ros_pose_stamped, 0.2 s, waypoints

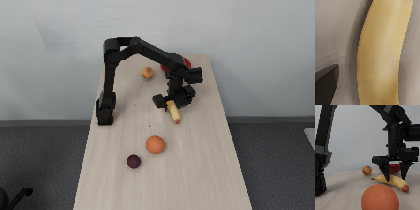R 306 46 36, -2 -1 -100, -91 -41 3, 72. Camera 222 -618 821, 1 65 -76, 100 -2 0
pose: {position: {x: 0.3059, y: 0.0464, z: 0.0358}, orientation: {x: 0.838, y: -0.545, z: -0.008, w: 0.010}}
gripper: {position: 0.0720}

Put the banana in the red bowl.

pose: {position: {x: 0.3062, y: 0.0456, z: 0.0206}, orientation: {x: 0.836, y: -0.548, z: -0.009, w: 0.011}}
gripper: {position: 0.0723}
